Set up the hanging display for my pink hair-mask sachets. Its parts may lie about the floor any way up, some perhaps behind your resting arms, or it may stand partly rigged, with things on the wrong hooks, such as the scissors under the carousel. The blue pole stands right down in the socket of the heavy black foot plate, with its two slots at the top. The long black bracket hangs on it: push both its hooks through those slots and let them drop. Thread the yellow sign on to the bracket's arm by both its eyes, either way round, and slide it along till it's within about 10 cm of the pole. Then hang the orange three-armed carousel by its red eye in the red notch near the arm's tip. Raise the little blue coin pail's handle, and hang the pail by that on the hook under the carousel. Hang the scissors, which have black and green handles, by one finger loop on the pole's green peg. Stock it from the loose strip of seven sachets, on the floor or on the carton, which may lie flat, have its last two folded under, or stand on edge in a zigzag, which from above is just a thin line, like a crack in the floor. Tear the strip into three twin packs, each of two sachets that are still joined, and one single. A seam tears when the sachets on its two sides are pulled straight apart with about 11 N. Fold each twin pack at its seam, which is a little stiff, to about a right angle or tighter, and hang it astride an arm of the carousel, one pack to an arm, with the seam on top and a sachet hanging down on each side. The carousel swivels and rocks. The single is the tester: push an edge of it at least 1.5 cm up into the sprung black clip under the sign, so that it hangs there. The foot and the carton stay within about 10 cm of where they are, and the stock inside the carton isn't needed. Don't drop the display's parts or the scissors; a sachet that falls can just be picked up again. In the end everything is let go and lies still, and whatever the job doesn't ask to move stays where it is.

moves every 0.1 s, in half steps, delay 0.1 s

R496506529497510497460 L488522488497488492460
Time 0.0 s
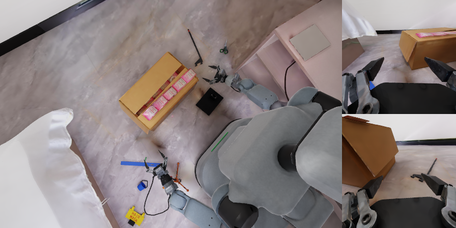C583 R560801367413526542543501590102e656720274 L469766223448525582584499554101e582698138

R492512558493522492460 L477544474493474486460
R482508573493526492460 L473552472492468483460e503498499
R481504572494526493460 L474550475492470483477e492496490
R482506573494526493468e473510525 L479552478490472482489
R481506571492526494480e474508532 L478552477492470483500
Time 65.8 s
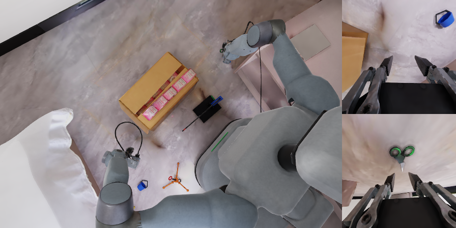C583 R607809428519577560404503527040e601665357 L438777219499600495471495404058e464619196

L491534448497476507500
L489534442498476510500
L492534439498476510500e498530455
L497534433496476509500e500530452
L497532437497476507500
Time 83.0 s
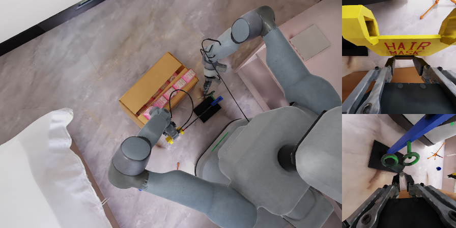C583 R556787318498576435456441432014e576643351 L503775255516596479426497433044e469625228

R518506484 L531500529
R514504489 L531500529e499522506
R512504492 L525500527e496524500
R509504495 L516500518
R508504497 L511500514
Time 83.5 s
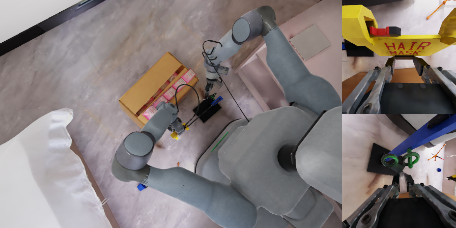C583 R558788314498576435456441432014e577644352 L510775261516596479426497433044e470628231

R505504498 L509500513
R504504500 L511500514e495520496
R504504500 L508502512e492522490
R502504501 L509502513
L508500512
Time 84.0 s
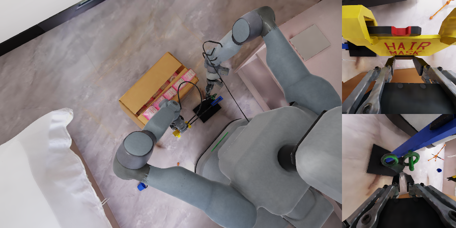C583 R559789314498576435456441432014e577644352 L514775264516596479426497433044e470631231

R501504503 L508500512
L505500509e495518491
L500502504e492516488
hold
hold
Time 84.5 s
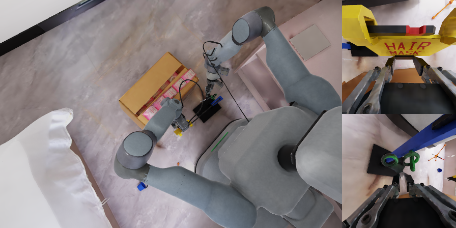C583 R559790314498576435456441432014e577645352 L515775266516596479426497433044e470633231

L496500500
L496500500
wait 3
R500500500500502500540 L505500509
R500500500500500500540 L512500516
R493484515500500500540 L524500524
R486468531500500500522 L527500523e502524505
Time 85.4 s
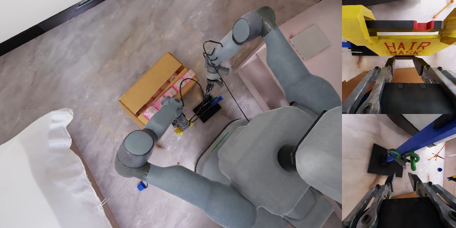C583 R559789314498576435456441432045e577644352 L516775268515597479426497433044e470634233

R483458554505492502508 L529500524e499528502
R490460561509484504500 L532500526
R496464557513478506500 L546498534500500496490
R500470553515476507500 L555498542
R501480531509484504500 L539500531e508536512
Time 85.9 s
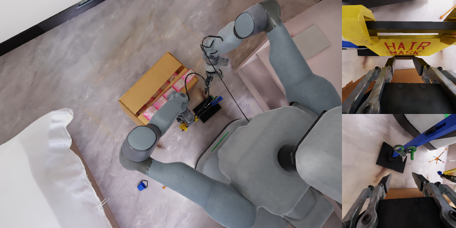C583 R558781326503580440466445424059e577636351 L525774275516596479426498433044e472639237

R504482526507484503500 L539500531496500498490e507546510
R508480532509480504500 L553502537495498496490
R501480531509484504500e514472504 L554500542
R504480530509482504500e519472506 L545500536499500497490e517542521
R505476533510480507500 L548500539497500497490e520554520
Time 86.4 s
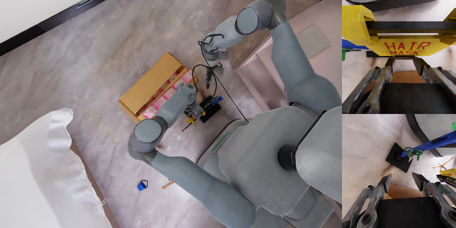C583 R559777334509585448481450415059e576629350 L535774284518596477426497433044e476647243

R498478530508484506500 L553500537
R502480529509484504500 L545500531498500495490
R505482528509482504500 L537502525495500496490e520546513
R503482528509484504500e518478504 L535502525495500496490e518554508
R504488520505490502500e523486508 L531502518
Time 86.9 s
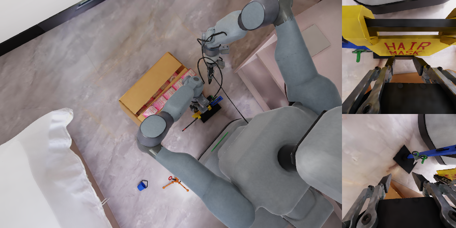C583 R560772341513589457497457410059e578623350 L545775291520594474425497433044e481657247

R501488513503492503500 L525502513497500497490
R501488513505490502500 L518502508495500496490e511532500
R501488513505492502500 L515502507e509536495
R501490512504492502500e512488503 L516502507497500497490
R502492514504492502500e515492505 L513502506
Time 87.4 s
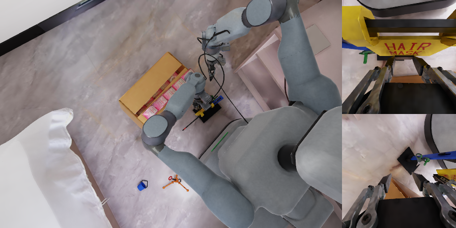C583 R561770345514591462505461408059e580620351 L550775294523593471425497433044e483665248

R501490513504494502500 L513504506497500497490
R501490512504494502500 L512504503e509520500
R499494506 L507502503e505518498
L507502503
hold
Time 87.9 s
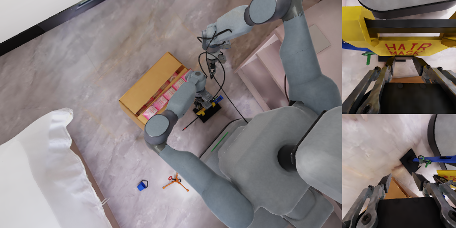C583 R562769348515592465510463408059e582618351 L552775295524592470425498434044e485667249

hold
hold
L503502499498500499516
L503502499498500499516
L501502498500500500515
L501500498500500500505
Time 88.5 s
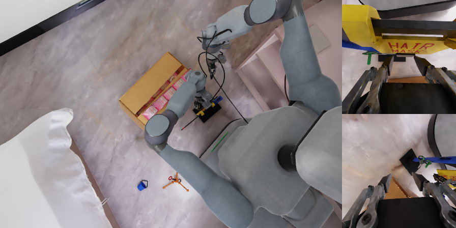C583 R562768348515592465510463407059e582618351 L552775295524592469425497433056e486668249

hold
hold
hold
L491492509
L483484519
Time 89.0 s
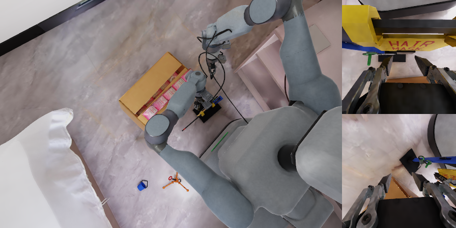C583 R562768348515592465510463407059e582618351 L552775295524592469425497434058e485667249

L457466518502498501500
L438454512503494503500
L449444490508484512500
L482438472510478518500
L504434458510478516500
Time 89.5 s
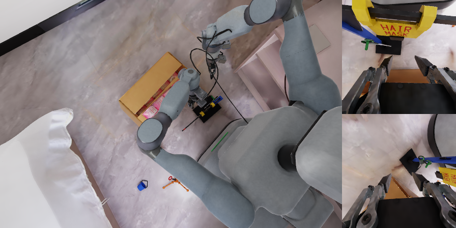C583 R562768348515592465510463407059e582618351 L541766296521594474433495426058e479660244

L504434458512478516500
L499434458512478518500
L502434457512478518500e476436470
L499434458512476518500e481432474
L496436454512476518500
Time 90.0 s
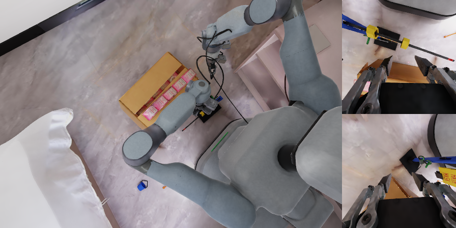C583 R562768348515592465510463407059e582618351 L540752287511598486451493413058e471648234

L498438455512478518500
L500436456512478518500
L502460472507488510500
L505484489e502476501
Le504484506
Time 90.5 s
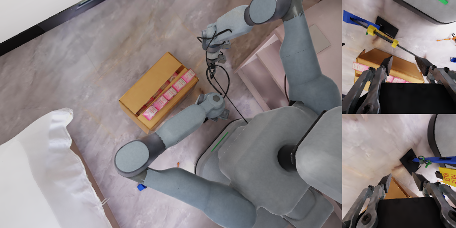C583 R562768348515592465510463407059e582618351 L539738278499600495471495404058e468637229

hold
hold
L504502495e501500503
L508510486497500497500e499500497
L514520473493498490500e494502489
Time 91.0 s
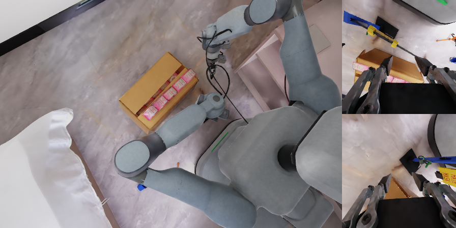C583 R562768348515592465510463407059e582618351 L539738277499600495471495405058e468635229

L520528461490494482500e490504478
L526534448486492476500e488506468
L534536439484488471500e486508463
L547536435484482467500e486510459
L554532434484474462500e486512454
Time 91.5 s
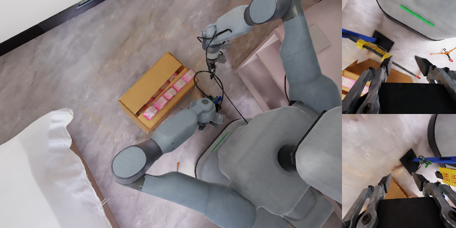C583 R562768348515592465510463407059e582618351 L546744267517598487474491404058e466636223

L564526436484468458500e484512447
L567518444485458456500e486514443
L566510460485450456500e488514440
L559502476485440456500e488514438
L543500497484430458500e492514435
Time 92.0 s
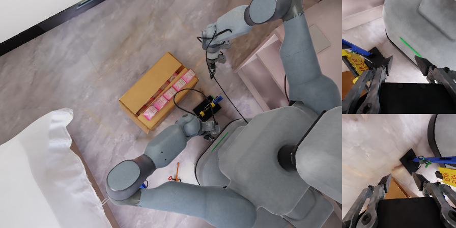C583 R562768348515592465510463407059e582618351 L564749255561579491507483402058e462639208

L518506514481420463500e494514431
L488516527481412469500e496514430
L455532528478406477500e499512429
L422552518472404483500e503510429
L392572496469402491500e505510430
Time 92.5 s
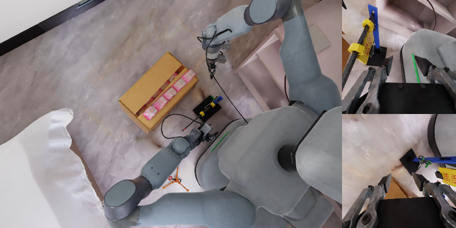C583 R562768348515592465510463407059e582618351 L562752262571560537566459437058e461642191

L370590463463400499500e509508432
L361602420457404503500e511506432
L363604379454410506500e513504438
L371602343449414510500e514504440
L391592313449420512500e516504446
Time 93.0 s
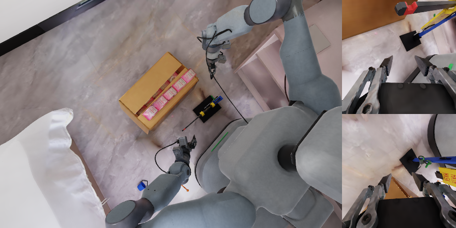C583 R562768348515592465510463407059e582618351 L526775246524578557585455526058e464644174

L418574297449430512500e516504450
L441556289449438512500e516502455
L462536301452446509500e515500461
L483520319457456507500e513500466
L492508352466466507500e511500474
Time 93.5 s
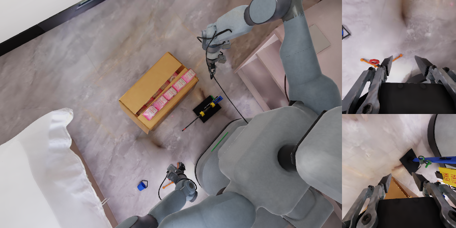C583 R562768348515592465510463407059e582618351 L508790196490597521556488582058e467645163

L502500389474476504500e508500482
L504498434484486502500e505500489
L503498475495496502500e502500496
L500500496
L502500496
